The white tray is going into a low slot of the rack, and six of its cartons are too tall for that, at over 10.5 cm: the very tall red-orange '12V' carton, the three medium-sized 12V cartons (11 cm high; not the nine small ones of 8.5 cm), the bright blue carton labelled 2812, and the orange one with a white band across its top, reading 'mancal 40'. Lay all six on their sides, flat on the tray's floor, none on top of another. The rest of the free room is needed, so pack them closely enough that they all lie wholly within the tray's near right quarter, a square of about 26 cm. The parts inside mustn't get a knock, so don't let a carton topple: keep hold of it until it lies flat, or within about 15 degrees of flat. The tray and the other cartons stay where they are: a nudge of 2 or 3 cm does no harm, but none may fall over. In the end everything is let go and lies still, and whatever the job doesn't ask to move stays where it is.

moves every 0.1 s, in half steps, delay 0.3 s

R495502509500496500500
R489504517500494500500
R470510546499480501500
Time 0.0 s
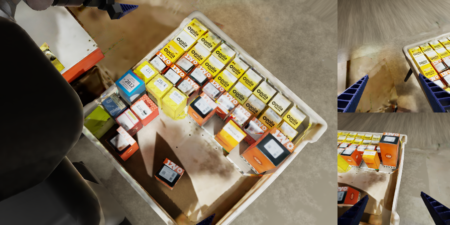C575 R540721239544562565583500444103e480633153 L475717395574556537544501410103e382678320

R451514572497470503500
R434516601499460501495
R423520615497454500495
R421520621496450502493
R419520622497450503500
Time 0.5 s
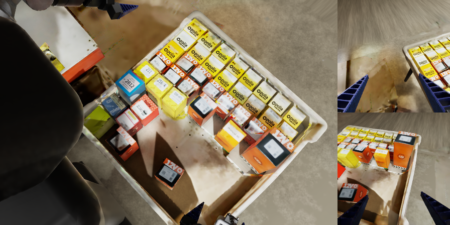C575 R531724253530563571592500462102e490637156 L475717395574556537544501410103e382678320

R422522619497452500495
R422524616496452499500
R422522619497452500495
R425522619496450499500
R425524616496450499494
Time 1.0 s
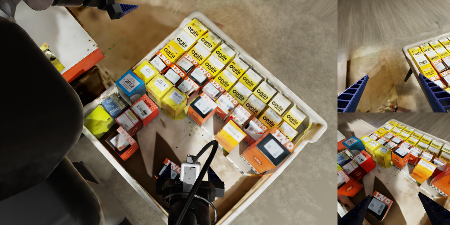C575 R510730283497566575600500504093e513650174 L475717395574556537544501410103e382678320

R426522618497452497500
R429526615496454496495
R429524615496452496500
R440524600496458496500
R453522587497466494500
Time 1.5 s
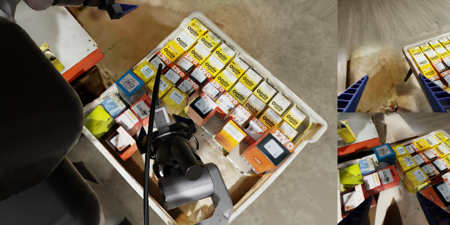C575 R490735313466568564589501546086e527660208 L475717395574556537544501410103e382678320

R472518553498478496500
R488510530499490499500
R500508508
R499502504
hold
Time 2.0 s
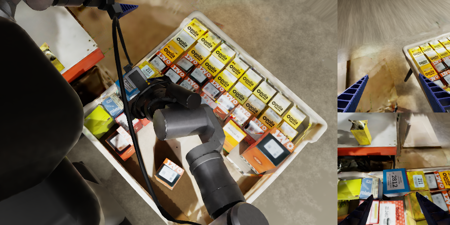C575 R478739332452570552573500568084e527660237 L475717395574556537544501410103e382678320

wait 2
R496510504
R492518509
R482538516
R478554520500502500500
R483544515
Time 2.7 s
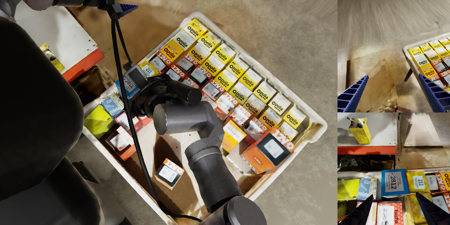C575 R477741333451570552573500569084e525661240 L475717395574556537544501410103e382678320

R495528509
R499512504500502500460
R500504500500502500460
R500502500500500500460
R499500499500500500460
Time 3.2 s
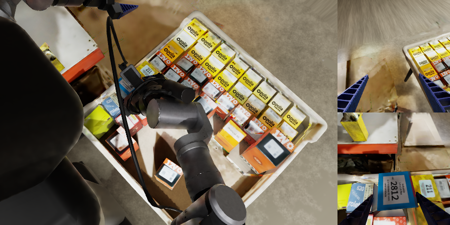C575 R474750337452571552573500568071e519665244 L475717395574556537544501410103e382678320

R500500500500500500460
R499500499500500500460
R500500500500500500460
R500492500500500500460
R500484500
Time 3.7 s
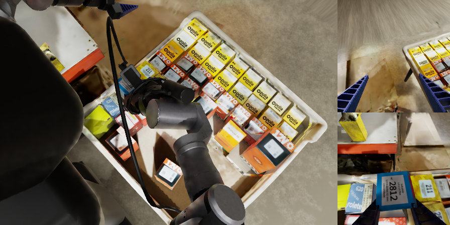C575 R474750337452571552574500568051e519665244 L475717395574556537544501410103e382678320

R499452501
R497422506
R496392510
R496378510
R497372509
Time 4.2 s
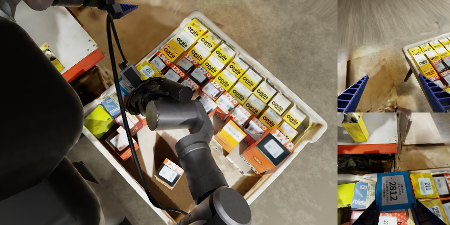C575 R474743335453572551574501567051e522662242 L475717395574556537544501410103e382678320

R497376506503500500490
R510398490497514494490
R521418475491524489490
R534452450483536486490
R542470438477548484490
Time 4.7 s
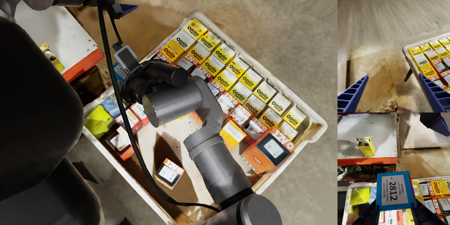C575 R476716334457574552578501563051e531653240 L475717395574556537544501410103e382678320

R548486427471554484490
R546488428470554488490
R548492430469554492490
R549496428469554495490
R549500428467556499490
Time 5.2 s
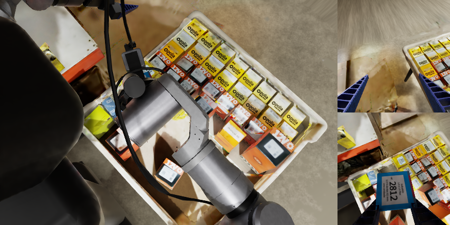C575 R488711316489590542597501523051e534650239 L475717395574556537544501410103e382678320

R552504428468556502490e514478500
R553510427466558506490e522468488
R560512425466558506490
R558516425468558513490
R556518424471558516490
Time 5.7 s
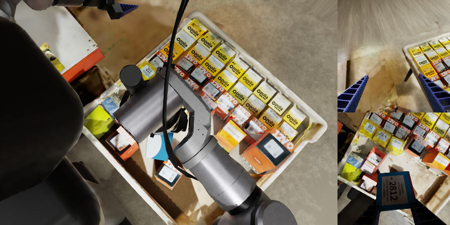C575 R501712296503599513596501471051e536648238 L475717395574556537544501410103e382678320

R562524418476550516490e528470433
R562528415481540515490e529462423
R570536406489524506490
R567542401496512504490
R561550404
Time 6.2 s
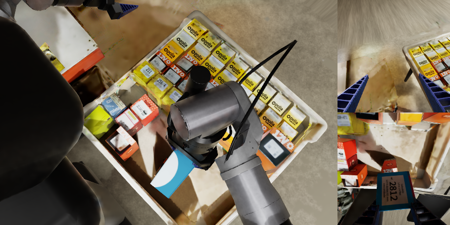C575 R515718275490599489573500432051e540643224 L475717395574556537544501410103e382678320

R555556417
R538574443
R525586463
R507584484
R504578493
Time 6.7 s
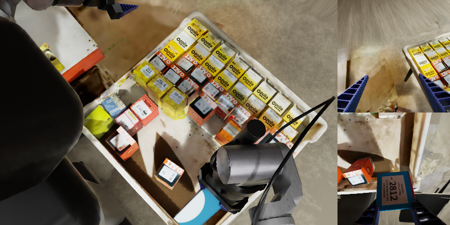C575 R530732253488599488570500429051e541641206 L475717395574556537544501410103e382678320

R500552500
R501528499
R503510500
hold
hold
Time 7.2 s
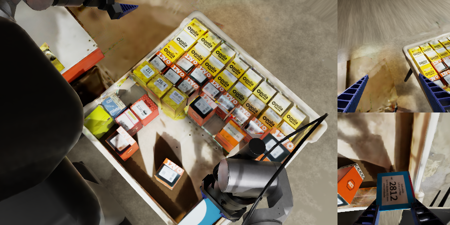C575 R531748251487598488570500428051e537648207 L475717395574556537544501410103e382678320

hold
R500504503
R500510503
R503524503
R506536503
R514542511501500496490
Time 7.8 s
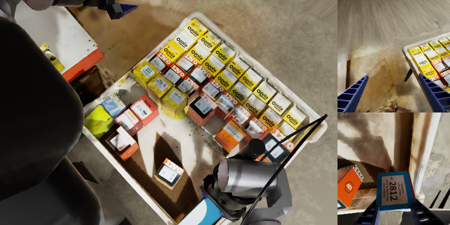C575 R531750252487598488570500428051e537649208 L475717395574556537544501410103e382678320

R522540521503500494490
R516546515504500496490
R507552504504500496485
R493552487504500496484
R481552476503502497484
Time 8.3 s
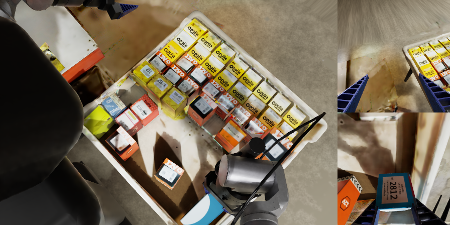C575 R535759256491599491570500429054e534654211 L475717395574556537544501410103e382678320

R481536479499502499483
R486522486
R494510494500500500514
R497506494500500500511
R497502494500500500508
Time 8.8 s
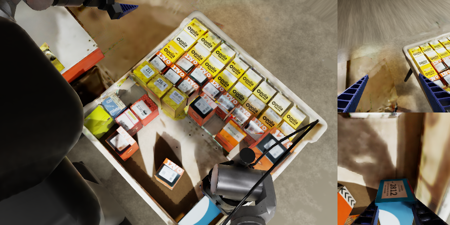C575 R533769254494600494570500428054e532658211 L475717395574556537544501410103e382678320

hold
hold
hold
hold
R500492500
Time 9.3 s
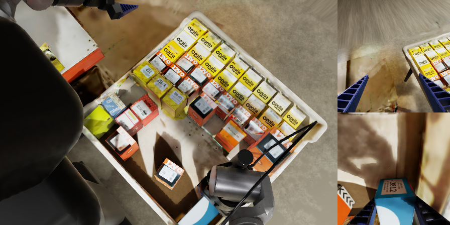C575 R533769254494600494570500428064e532657210 L475717395574556537544501410103e382678320

R500486500
R509460508506500494509
R520438519510500490509
R541424541522498480513
R557418560532498470508
R565418571539500462511
R568422573541500459507
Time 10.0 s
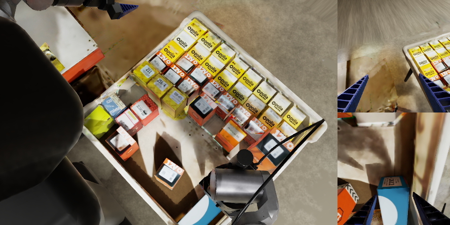C575 R538758257503600502569499428075e534652205 L475717395574556537544501410103e382678320

R568422573541498459510
R571422573540500458507e479510464
R562432565535500464508e474522472
R551444554530502471505
R533464535521502481500
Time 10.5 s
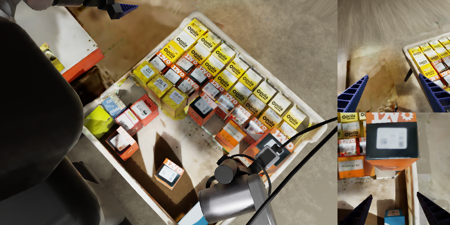C575 R558737276539585536569499428091e534647195 L475717395574556537544501410103e382678320

R515482519511500491500
R503494508
R500498503
hold
hold
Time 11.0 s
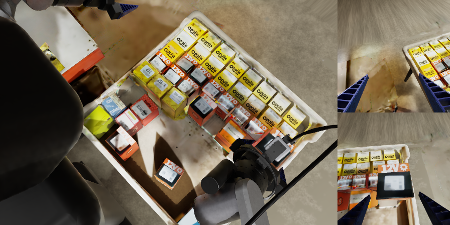C575 R566729284552571548569500427095e530650192 L475717395574556537544501410103e382678320

hold
R504508507
R509518508
R519540512
R524556518
R519546512
R514526505
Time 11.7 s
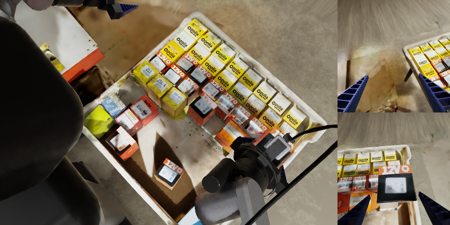C575 R567733286551570549569501427095e530652193 L475717395574556537544501410103e382678320

R507512501499498499460
R504504498500498500460
R501502499500500500460
R501502499500500500460
R501502499500500500460
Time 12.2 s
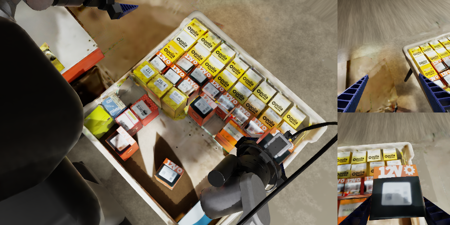C575 R570739288551571549569500428069e529656197 L475717395574556537544501410103e382678320

R501502499500500500460
R501494499
R501486499
R501454499
R504424504
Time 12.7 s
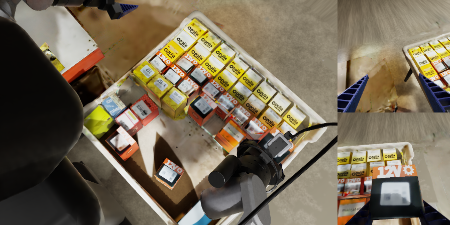C575 R570739288551571549569501428067e529655197 L475717395574556537544501410103e382678320

R509390514
R509376517
R507372515
R506374514
R502390510500506500490e517466505
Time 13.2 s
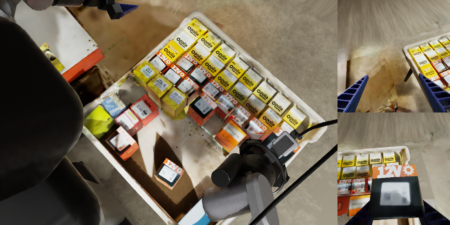C575 R569723286550572547568500427067e533647194 L475717395574556537544501410103e382678320

R496404507496516502490e516484521
R485432505495528509490
R477452503493536513490
R473474499492540517490
R476482499492542517490
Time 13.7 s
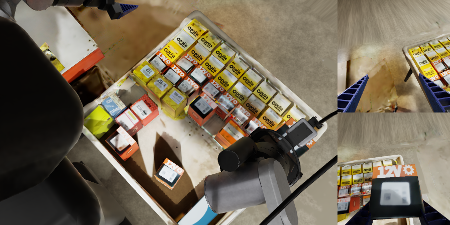C575 R567701285552577537558500419067e539639197 L475717395574556537544501410103e382678320

R476492496493544519490
R476502493495546520490
R474512492496546521490e507494545
R474518492499546521490e508486535
R476528491499544521490
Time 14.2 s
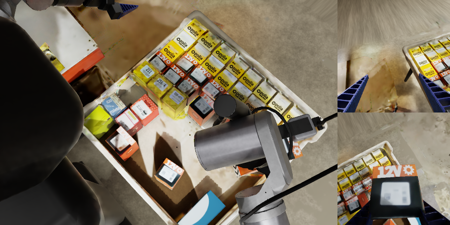C575 R558700282545589510522500403067e541643213 L475717395574556537544501410103e382678320

R473536488501546523490
R470546488503546523490
R471552487505546524490e498502490
R469562487508546524490e500498480
R474566486508546521490
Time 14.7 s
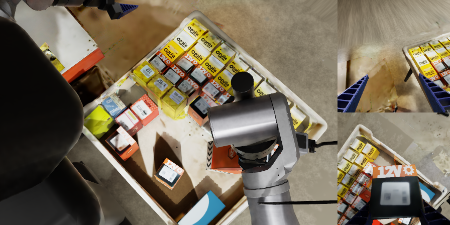C575 R550709279527596495481500402067e540646218 L475717395574556537544501410103e382678320

R470576485510546521490
R466582487512546522490
R471578489513540518490
R477570492512536514490
R486544498509524508490
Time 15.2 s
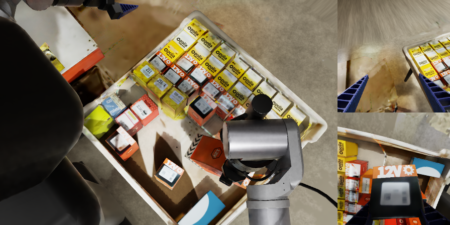C575 R541728276504600497442500418067e536651212 L475717395574556537544501410103e382678320

R493522499506512506490
R502504504504504501490
R503498506
R502496507
R502496507
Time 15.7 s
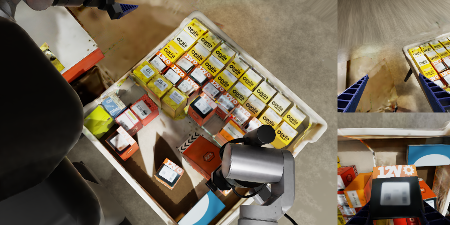C575 R537739274497600503428500430067e531657206 L475717395574556537544501410103e382678320

R502496507
R503496506
R502496504
R500496503
hold
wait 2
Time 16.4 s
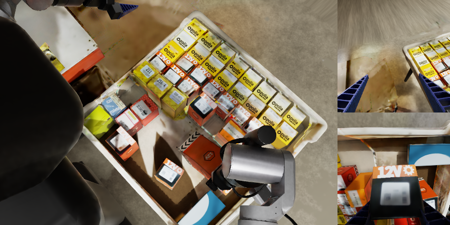C575 R537739275497600504428500430067e530658206 L475717395574556537544501410103e382678320

hold
R500504500
R500510500
R503526497
R504538493
R512544478502500504490
R522542471504500507490
R529546464504504507490
R527552460504504507490
R523554461504502510490
